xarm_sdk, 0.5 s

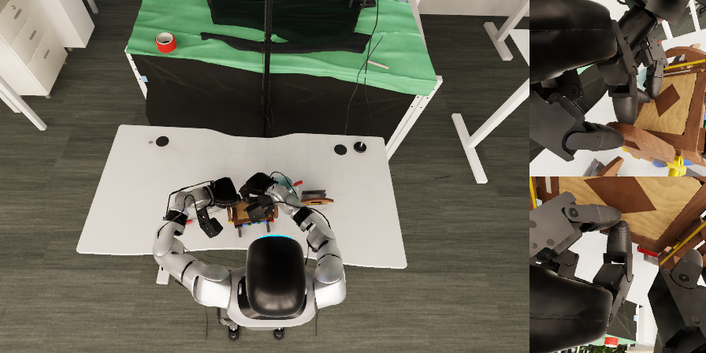R 334 58 131, -10 18 -98, 50 86 11, 0, tips 5 81 126, 4 88 122, -44 44 62. L 308 135 165, 26 1 -96, -16 99 -3, 9, tips 18 -73 127, 18 -86 129, -33 -36 59. Camera -133 37 1129, 50 -3 -87, -1 -100 2
right.set_servo_cartesian([333.8, 57.9, 130.9, 173.8, -9.9, 150.7])
right.set_gripper_position(0)
right.move_thumb(5.3, 81.1, 125.9)
right.move_index(4.3, 87.9, 121.6)
right.move_middle(-43.6, 44.5, 62.1)
left.set_servo_cartesian([308.3, 134.9, 165.2, -178.2, 15.3, -170.0])
left.set_gripper_position(78)
left.move_thumb(18.0, -73.5, 126.9)
left.move_index(17.6, -85.7, 129.3)
left.move_middle(-32.8, -36.5, 59.0)

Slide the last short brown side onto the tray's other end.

right.set_servo_cartesian([330.8, 52.0, 119.8, 176.3, -10.2, 149.7])
right.move_thumb(5.2, 81.1, 125.9)
left.set_servo_cartesian([309.2, 132.8, 164.8, -177.9, 15.3, -169.7])
left.set_gripper_position(0)
left.move_index(17.5, -86.0, 129.4)
